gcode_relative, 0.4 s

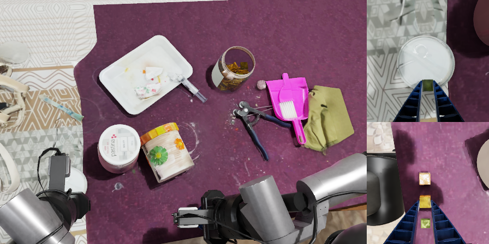R 164 3 27, 0 26 -97, 100 1 0, 20. L 218 324 13, 26 1 -97, 5 -100 0, 18. Camera 156 190 859, 30 -18 -94, -5 -98 17

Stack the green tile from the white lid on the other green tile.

T1 G91 G1 X-0.3 Y-0.1 Z6.7 A0.0 B0.0 C0.0 S27.0
T2 G91 G1 X-1.2 Y-0.3 Z5.3 A-0.1 B0.0 C0.1 S10.7
